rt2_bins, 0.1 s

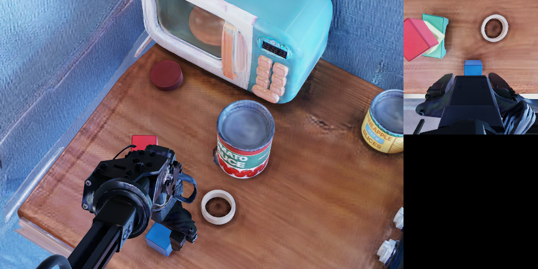R 275 89 60, 2 0 -100, 1 -100 0, 51. Camera 94 -88 781, 37 24 -89, 55 -84 0

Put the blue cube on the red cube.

0 128 128 128 128 128 128 0
